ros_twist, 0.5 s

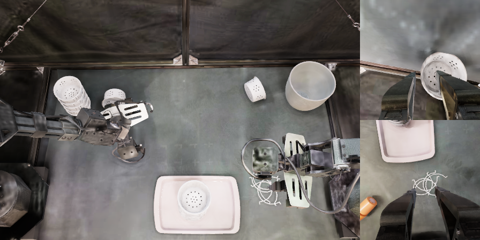R 25 -190 157, 3 32 -95, 100 -8 1, 26. L 275 179 44, 67 3 -74, -23 96 -17, 28. Camera -172 11 955, 40 1 -92, 0 -100 -1

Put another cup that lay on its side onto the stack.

right_twist: {linear: {x: 0.000, y: 0.000, z: 0.000}, angular: {x: 0.00, y: 0.00, z: 0.00}}
right_gripper: {position: 0.028}
left_twist: {linear: {x: 0.008, y: 0.001, z: -0.006}, angular: {x: 0.00, y: 0.01, z: -0.01}}
left_gripper: {position: 0.019}
